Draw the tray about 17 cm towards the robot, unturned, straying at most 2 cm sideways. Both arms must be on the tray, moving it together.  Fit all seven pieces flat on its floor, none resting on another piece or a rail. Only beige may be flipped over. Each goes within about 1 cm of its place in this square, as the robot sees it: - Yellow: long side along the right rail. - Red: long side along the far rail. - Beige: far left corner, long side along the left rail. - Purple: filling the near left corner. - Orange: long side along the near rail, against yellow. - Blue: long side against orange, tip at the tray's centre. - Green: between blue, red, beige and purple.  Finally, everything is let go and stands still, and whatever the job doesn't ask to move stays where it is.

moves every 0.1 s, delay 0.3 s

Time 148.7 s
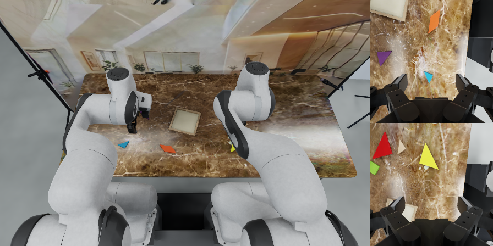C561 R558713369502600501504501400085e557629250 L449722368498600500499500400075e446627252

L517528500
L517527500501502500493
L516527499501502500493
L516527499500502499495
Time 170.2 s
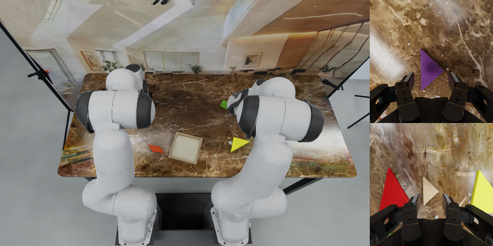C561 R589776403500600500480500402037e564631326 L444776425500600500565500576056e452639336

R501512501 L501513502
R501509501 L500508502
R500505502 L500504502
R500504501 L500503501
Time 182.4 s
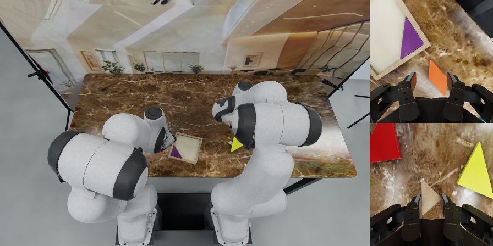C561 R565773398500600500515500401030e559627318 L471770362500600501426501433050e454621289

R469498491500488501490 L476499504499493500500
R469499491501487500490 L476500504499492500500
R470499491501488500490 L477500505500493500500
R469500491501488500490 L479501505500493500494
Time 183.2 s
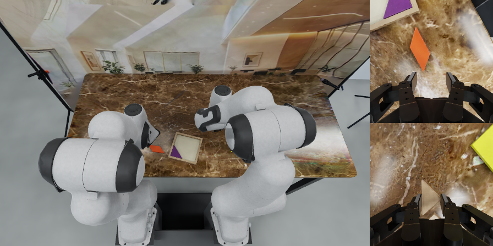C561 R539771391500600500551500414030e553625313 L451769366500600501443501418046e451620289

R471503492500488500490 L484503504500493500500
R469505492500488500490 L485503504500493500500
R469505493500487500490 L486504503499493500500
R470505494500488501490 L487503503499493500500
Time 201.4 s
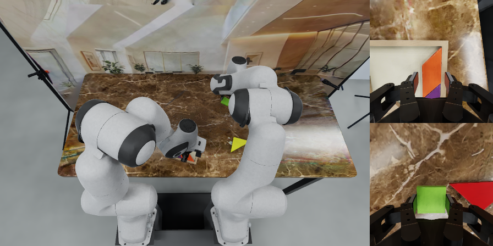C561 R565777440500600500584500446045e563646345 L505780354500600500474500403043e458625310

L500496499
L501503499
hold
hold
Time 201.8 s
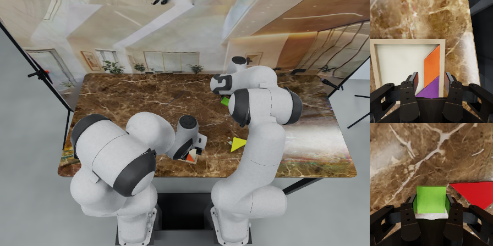C561 R565777440500600500584500446045e563646345 L505773354499600500474500403043e460622296

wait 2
R490498490500502500490 L487498503500497500500
R481496481500504500490 L474496505500495500500
R474493473500505500490 L464494506500494500500
R475492473501505500490 L465493505500494500500
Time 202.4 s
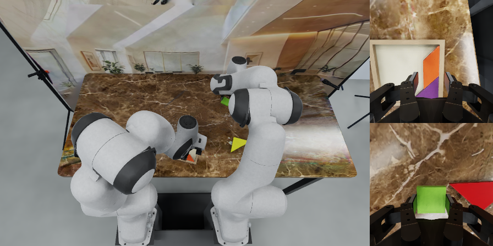C561 R565777439500600500584500445045e563645344 L505773354500600500475500403043e460622296

R480494476501504500490 L470494505500495500500
R479495476500504500490 L470495505500495500500
R476495475500505500490 L468496505500494500500
R477495476501505499490 L468496506500494499500
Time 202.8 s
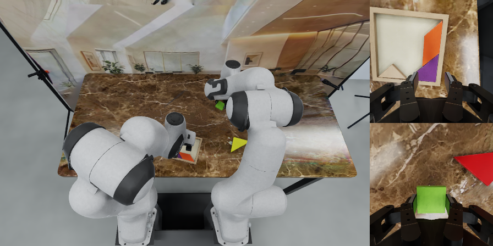C561 R555775430499600500580500440045e559639338 L491771357499600500484500401043e459621290

R478496475501505499490 L468497506500495500500
R479497474500505499490 L468497505500495500500
R480496477500504500490 L469498505500495500500
R478497476501504500490 L467498506500494500500
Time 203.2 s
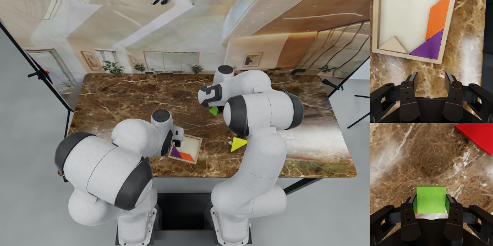C561 R546773420499600500576500435045e556635332 L478770359500600500493500400043e457621286

R477498475501505500490 L467500506500494500500
R478499475501505500490 L468500506500495500500
R478499476500505500490 L468501505500495500500
R478500476500505500490 L468503506500494500500
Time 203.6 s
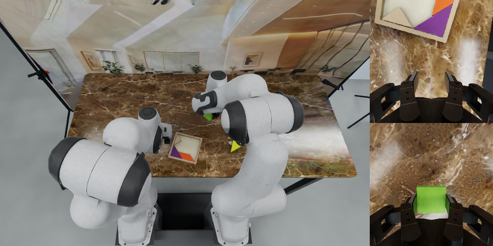C561 R538772412499600499572500431045e553631327 L467769361500600500501500400043e456621285

R478500476500504500490 L469504506500495500500
R477501475501505500490 L469505507500495500500
R479501475501505499490 L469504508500494500500
R479502476501504499490 L468504507500494500500
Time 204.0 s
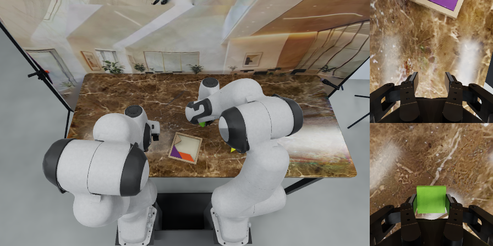C561 R527772400499600499567500425045e550629321 L451770364500600500511500401043e454621288

R477503476501505500490 L469506507500495500500
R478503476500505500490 L469507507500495500500
R479504476500504500490 L469507507500495500500
R478503477501505500490 L473506506500494500500
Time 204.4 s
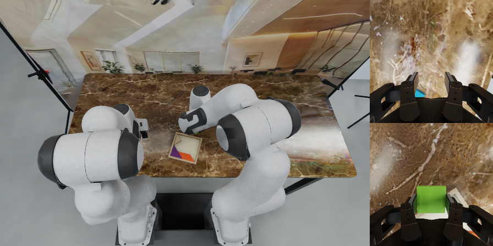C561 R517773390500600500561500421045e547627317 L438771366500600500519500402043e449621294

R480504478501505500490 L480504505500495500500
R482505479500504500490 L484504504500496501500
R488502486 L488503504500497501500
R491501490501502500490 L492502503500497500500
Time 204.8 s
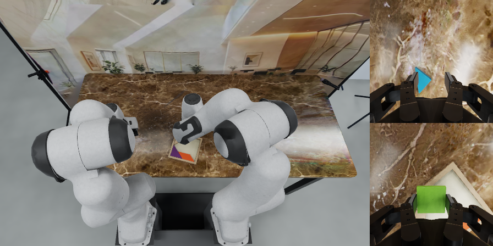C561 R508775381500600499556500417045e545626314 L426774368500600500528500404043e444622301

R492502490 L495501502
R491502489501502500490 L495501501500498500500
R493501492 L496501501
R496501495 L497501501500498500500
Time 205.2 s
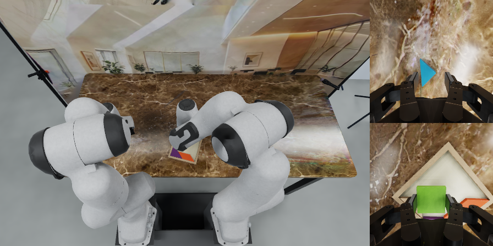C561 R503776375500600499553500415045e543626313 L421775370500600500532500405043e441622303

R496501494500501500490 L497501501
R496501494 L497501500
R495501494500501500490 L497501501501499500500
R495501495 L497501501
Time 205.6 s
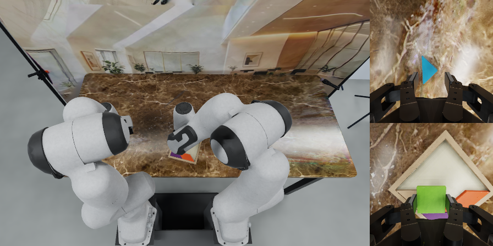C561 R500777372499600500551500414045e542626313 L420775370500600499535500406043e440623304

R497501496
hold
hold
hold
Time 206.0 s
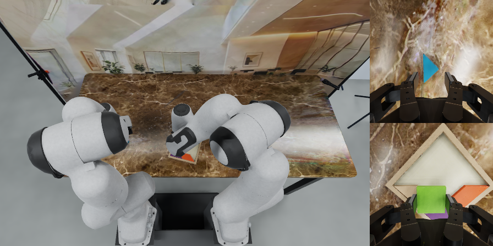C561 R498777370500600499550500414045e542626313 L419775370500600500536500407043e440623304

hold
hold
hold
R500506501501501499490 L501508501
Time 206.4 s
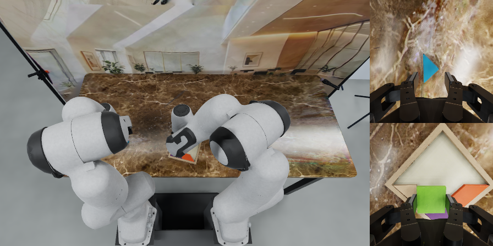C561 R498777370499600499550500414045e542626313 L419775370500600500536500407043e440623305

R498512501 L501517502500499500500
R498514501 L501522502
R498511502 L499520502
R500506502 L499512502
R499505500 L500508501
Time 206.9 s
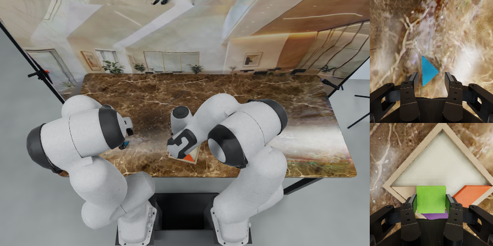C561 R498780369500600500549500413045e541627314 L419779370500600500536500407043e438624307

R499504500 L500504501
R499502501 L500503501
R497501501
R495501501
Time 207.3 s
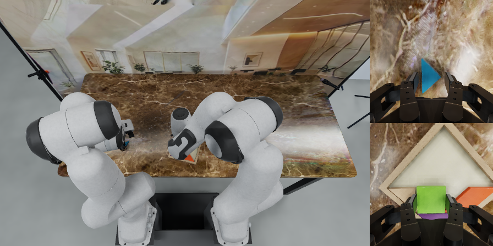C561 R498783370500600500549500413045e539629318 L419785370500600500536500407043e433627315

R495501501 L500500501500500500460
R496500501 L500500501499500500460
R498500501 L500500500499500500461
L500500500499500500469
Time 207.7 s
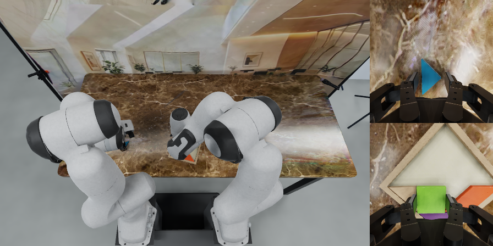C561 R496784370500600500549500413045e539629319 L419786370500600500536500407041e433627315

R499500501500500499514 L500498500500500500470
R499500501500500499512 L500496500500500500470
R499500500499500500512 L500493500
R500500500499500500506 L500491499
